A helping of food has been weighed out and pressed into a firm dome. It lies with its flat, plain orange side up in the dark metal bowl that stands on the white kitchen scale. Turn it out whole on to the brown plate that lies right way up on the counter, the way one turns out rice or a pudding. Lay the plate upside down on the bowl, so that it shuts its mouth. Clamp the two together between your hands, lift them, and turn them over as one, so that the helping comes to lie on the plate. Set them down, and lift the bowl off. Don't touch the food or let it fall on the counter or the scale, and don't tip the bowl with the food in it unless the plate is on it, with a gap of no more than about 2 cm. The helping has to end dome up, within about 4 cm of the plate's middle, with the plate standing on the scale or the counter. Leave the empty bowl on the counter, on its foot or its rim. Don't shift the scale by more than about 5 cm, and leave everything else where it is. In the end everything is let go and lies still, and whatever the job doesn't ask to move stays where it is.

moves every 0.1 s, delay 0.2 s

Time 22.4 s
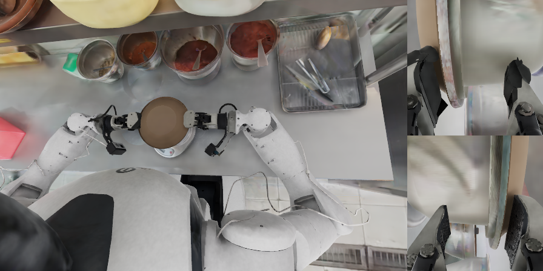C577 R463642288400502504498400500048e562630215 L427641289600501498499600500051e334617220

R494497495500499502495 L506498497
R494497495500499502495 L506498496
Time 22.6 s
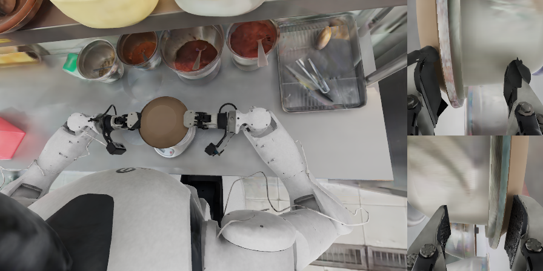C577 R463642288400502504498400500048e562630215 L427641289600501499499600500051e334617220

R494497495500499502505 L506498496
R494497495 L506498496
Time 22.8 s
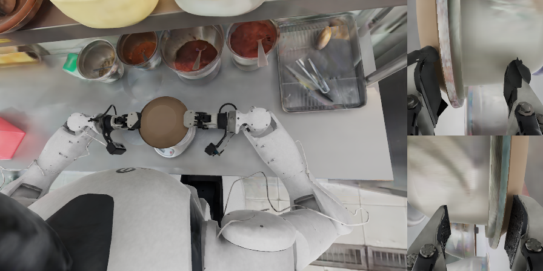C577 R463642288400501504499400500048e562630215 L427641289600501499499600500051e334617220

R494497495 L506498497
R494493495 L506494497
R494489495 L506490496
R494482494497498501500 L506484495497501498500
R494477494495498502500 L507478495495501498500
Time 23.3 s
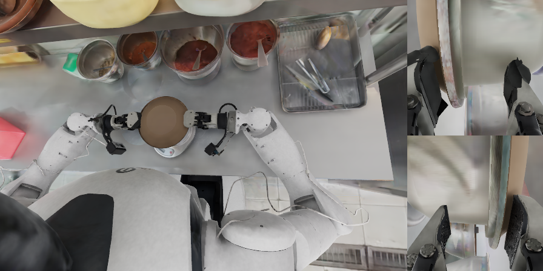C577 R463642288400502504498400500048e562629215 L427641289600502499498600499051e334616220

R494478494490499503500 L508478495490501498500
R494481492485499503500 L509481493486501498500
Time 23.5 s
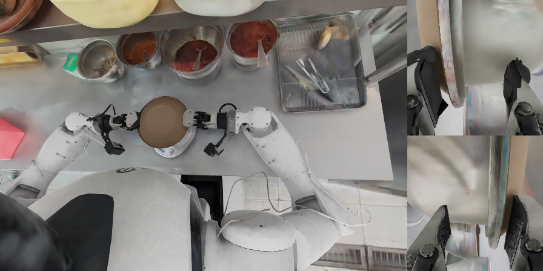C577 R463639288400503504497400505048e563629215 L427638289600502499498600495051e333614220

R495483491483498503500 L509484492483502497500
R495483490482498503500 L509484491482502497500
